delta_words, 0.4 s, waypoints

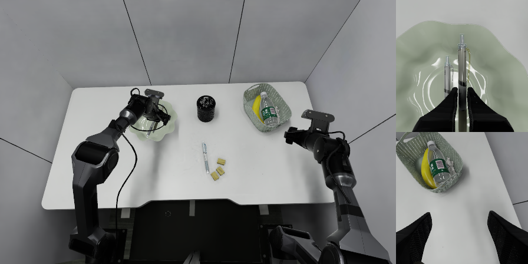R 341 678 308, 12 82 56, 97 1 -22, 73. L -194 843 475, 7 96 28, 96 1 -27, 10. Camera 899, -2 90 43, 100 2 0

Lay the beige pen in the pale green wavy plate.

R right 0 close 1 L left 2 down 14 away 4 tipaway 1 close 6
